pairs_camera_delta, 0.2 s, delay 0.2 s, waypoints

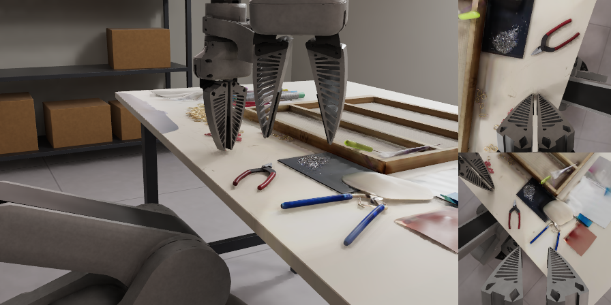R 83 -30 607, 5 92 40, 93 10 -34, 67. L -8 -19 909, -1 96 27, -78 16 -61, 8. Camera 249, 0 -96 -27

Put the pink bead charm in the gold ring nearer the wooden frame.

R: position x=+0 y=+1 z=+0 rotation rx=+0.4 ry=+0.7 rz=+0.3 grip=+1 | L: position x=+0 y=+5 z=+0 rotation rx=-0.1 ry=+0.0 rz=-0.1 grip=+2
